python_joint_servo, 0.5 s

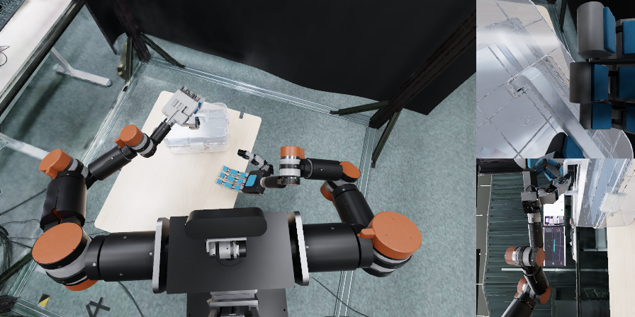R joints 156 -94 17 93 -127 78 -156, 358 -16 213, 44 77 46, 32 -61 72, 141, tips -101 -35 149, -164 -201 126, -134 -218 125, -105 -237 123. L joints -153 -70 -22 86 12 -24 121, 592 147 213, 24 9 -97, 97 -10 23, 0, tips -102 75 129, -86 95 121, -48 86 87, -23 101 76. Camera -9 -26 1222, 35 -1 -94, -4 -100 -1
right.servo_j([2.726, -1.634, 0.295, 1.630, -2.223, 1.360, -2.724])
right.gripper.move(0.141)
right.move_thumb(-0.101, -0.035, 0.149)
right.move_index(-0.164, -0.201, 0.126)
right.move_middle(-0.134, -0.218, 0.125)
right.move_ring(-0.105, -0.237, 0.123)
left.servo_j([-2.672, -1.221, -0.382, 1.499, 0.214, -0.417, 2.105])
left.gripper.move(0.000)
left.move_thumb(-0.102, 0.075, 0.129)
left.move_index(-0.086, 0.095, 0.121)
left.move_middle(-0.048, 0.086, 0.087)
left.move_ring(-0.023, 0.101, 0.076)

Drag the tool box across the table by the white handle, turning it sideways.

right.gripper.move(0.142)
right.move_thumb(-0.100, -0.035, 0.149)
right.move_index(-0.164, -0.201, 0.127)
right.move_ring(-0.105, -0.236, 0.123)
left.servo_j([-2.756, -1.230, -0.331, 1.285, 0.165, -0.126, 2.062])
left.move_middle(-0.048, 0.087, 0.088)
